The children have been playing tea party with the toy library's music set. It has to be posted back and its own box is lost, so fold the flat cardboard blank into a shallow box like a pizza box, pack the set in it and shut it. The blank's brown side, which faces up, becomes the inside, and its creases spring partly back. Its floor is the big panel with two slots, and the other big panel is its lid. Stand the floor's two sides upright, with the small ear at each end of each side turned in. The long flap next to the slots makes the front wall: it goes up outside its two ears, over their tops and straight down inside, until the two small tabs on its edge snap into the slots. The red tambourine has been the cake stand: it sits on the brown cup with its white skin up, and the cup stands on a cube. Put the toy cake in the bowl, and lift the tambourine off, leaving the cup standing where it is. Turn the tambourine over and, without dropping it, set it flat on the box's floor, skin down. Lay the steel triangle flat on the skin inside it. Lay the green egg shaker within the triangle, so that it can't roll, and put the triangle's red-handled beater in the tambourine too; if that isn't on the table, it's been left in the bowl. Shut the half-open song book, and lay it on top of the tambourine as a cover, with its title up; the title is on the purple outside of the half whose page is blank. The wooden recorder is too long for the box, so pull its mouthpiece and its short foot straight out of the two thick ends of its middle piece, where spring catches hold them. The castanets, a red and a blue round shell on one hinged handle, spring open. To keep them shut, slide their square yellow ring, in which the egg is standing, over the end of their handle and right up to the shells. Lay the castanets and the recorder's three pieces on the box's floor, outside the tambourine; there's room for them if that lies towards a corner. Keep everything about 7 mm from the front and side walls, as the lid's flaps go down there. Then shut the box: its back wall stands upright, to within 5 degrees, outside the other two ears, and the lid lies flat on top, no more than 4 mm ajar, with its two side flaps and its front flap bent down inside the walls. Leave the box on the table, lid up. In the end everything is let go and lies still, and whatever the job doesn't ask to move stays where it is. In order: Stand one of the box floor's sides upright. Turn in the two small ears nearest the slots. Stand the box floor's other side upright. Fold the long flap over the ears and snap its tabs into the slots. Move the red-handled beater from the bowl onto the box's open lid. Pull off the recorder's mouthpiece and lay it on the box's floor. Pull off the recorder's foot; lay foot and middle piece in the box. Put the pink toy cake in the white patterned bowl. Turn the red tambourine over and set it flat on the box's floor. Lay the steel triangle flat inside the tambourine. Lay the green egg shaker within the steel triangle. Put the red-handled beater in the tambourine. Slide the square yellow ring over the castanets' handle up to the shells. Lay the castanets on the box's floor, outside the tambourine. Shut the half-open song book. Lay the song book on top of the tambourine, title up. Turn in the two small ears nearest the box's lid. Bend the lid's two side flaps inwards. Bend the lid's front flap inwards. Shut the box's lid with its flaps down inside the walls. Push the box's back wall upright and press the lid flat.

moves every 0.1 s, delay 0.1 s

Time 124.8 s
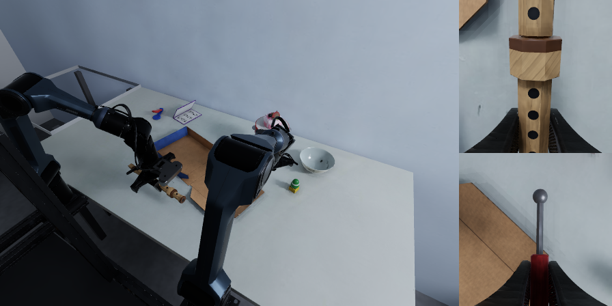C543 R528648389494590542600509496012 L445650371509599505442509419020

R472500483504492499490
R468503478504491498490
R476501485504493499490
R477503485503494499490
R478504484503494498490
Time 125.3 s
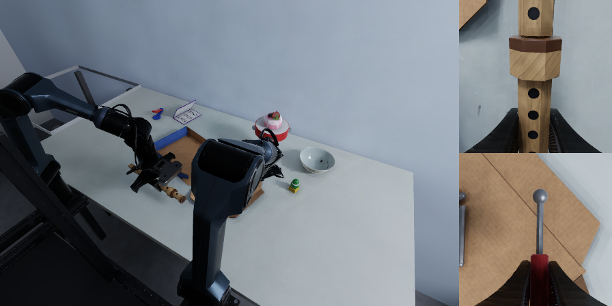C543 R518650380491590543600508506012 L445650371509599505442509419020

R482503486503496498490
R488505493502497499490
R494505499
R497510502
R497514502
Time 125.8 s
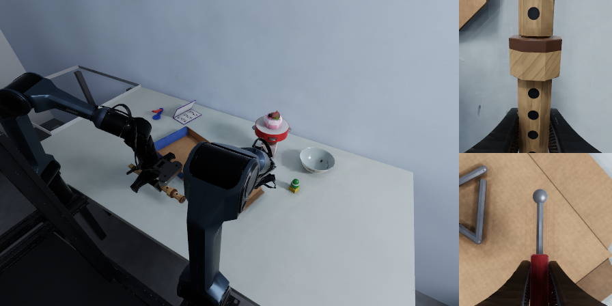C543 R513654376491589544599506510012 L445650371509599505442509419020

R497514502
R498512502
R498509502
R498509502
R498509502
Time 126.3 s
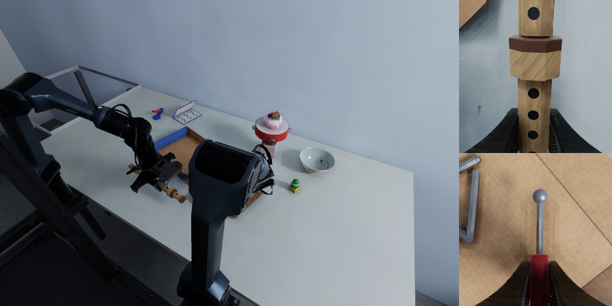C543 R513659376491589545599505510012 L445650371509599505442509419020

R498509502
R498507502
R498506502
R498504501
R498502501
